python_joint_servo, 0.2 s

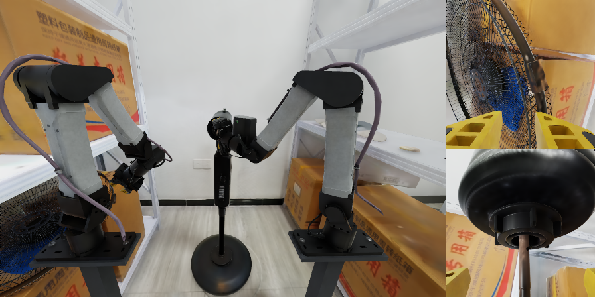R joints 48 99 40 61 22 75, 358 -7 965, 90 44 3, 13 -21 -97, 83. L joints -15 92 33 -26 -50 -13, 247 376 781, 26 72 -64, 12 -68 -72, 24. Camera -308 -4 1127, 95 -3 -32, -3 -100 2
right.servo_j([0.833, 1.725, 0.690, 1.062, 0.381, 1.305])
right.gripper.move(0.083)
left.servo_j([-0.270, 1.604, 0.569, -0.456, -0.868, -0.232])
left.gripper.move(0.024)

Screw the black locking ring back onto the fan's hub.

right.servo_j([0.891, 1.661, 0.629, 1.030, 0.448, 1.261])
right.gripper.move(0.084)
